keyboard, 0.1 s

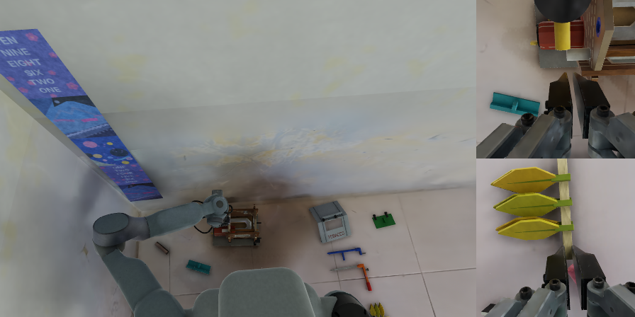R 580 1550 -92, 24 95 21, 10 19 -98, 7. L -88 1370 295, 0 100 -1, 100 0 1, 6. Camera 1572, -1 91 41, 100 1 0

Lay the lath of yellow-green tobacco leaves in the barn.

R> a1 r8 w1 x7 L> d11 r4 s2 i2 e1 l1 z21
